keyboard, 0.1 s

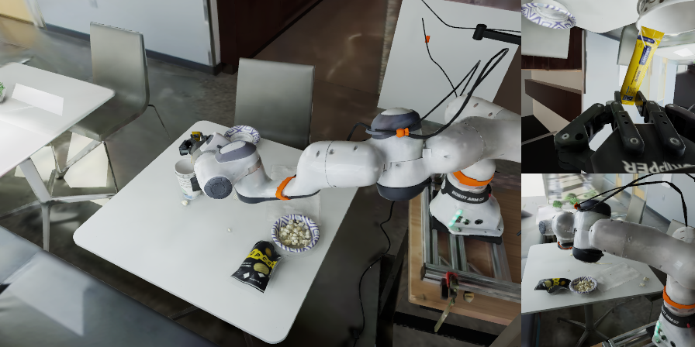R -210 767 1018, -30 25 92, -95 1 -31, 27. Camera 997, 0 67 74, 100 0 0

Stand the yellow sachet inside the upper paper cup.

> x27
